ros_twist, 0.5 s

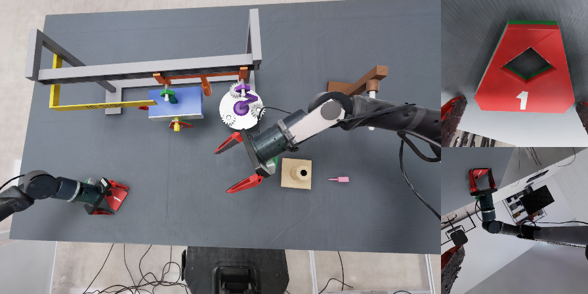R 327 11 263, -45 83 -34, -84 -26 48, 97. L 233 396 13, -26 -42 -87, 85 -53 0, 92. Camera 304 -8 717, 15 7 -99, -2 -100 -7

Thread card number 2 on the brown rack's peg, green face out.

right_twist: {linear: {x: 0.000, y: 0.000, z: 0.000}, angular: {x: 0.00, y: 0.00, z: 0.00}}
right_gripper: {position: 0.098}
left_twist: {linear: {x: -0.019, y: -0.039, z: 0.010}, angular: {x: 0.06, y: -0.01, z: -0.14}}
left_gripper: {position: 0.095}
